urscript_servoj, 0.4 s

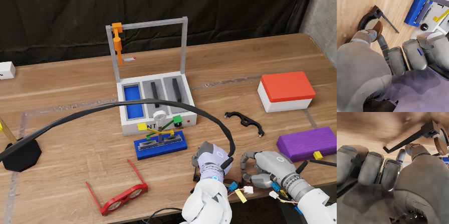R joints -92 -12 10 -118 -54 11 12, 408 -215 34, 30 39 -87, -91 40 -13, 3, tips -55 -155 224, -54 -164 225, -30 -142 132, -9 -144 128, 10 -152 121. L joints 49 17 59 -116 105 17 -51, 403 -107 61, 21 23 -95, 94 -33 13, 3, tips -49 166 210, -49 178 212, -25 158 120, -4 160 116, 15 165 107. Camera 37 98 885, 59 -13 -79, -22 -98 0
servoj([-1.6091, -0.2156, 0.1815, -2.0589, -0.9415, 0.1981, 0.2170]) # right
rq_move(246) # right
set_thumb([-0.055, -0.155, 0.224]) # right
set_index([-0.054, -0.164, 0.225]) # right
set_middle([-0.030, -0.142, 0.132]) # right
set_ring([-0.009, -0.144, 0.128]) # right
set_little([0.010, -0.152, 0.121]) # right
servoj([0.8553, 0.2963, 1.0332, -2.0266, 1.8280, 0.2963, -0.8979]) # left
rq_move(248) # left
set_thumb([-0.049, 0.166, 0.210]) # left
set_index([-0.049, 0.178, 0.212]) # left
set_middle([-0.025, 0.158, 0.120]) # left
set_ring([-0.004, 0.160, 0.116]) # left
set_little([0.015, 0.165, 0.107]) # left

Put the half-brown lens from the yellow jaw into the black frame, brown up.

servoj([-1.6061, -0.2156, 0.1802, -2.0573, -0.9434, 0.1981, 0.2170]) # right
rq_move(248) # right
servoj([0.8629, 0.3043, 1.0347, -2.0112, 1.8210, 0.2977, -0.8672]) # left
rq_move(255) # left
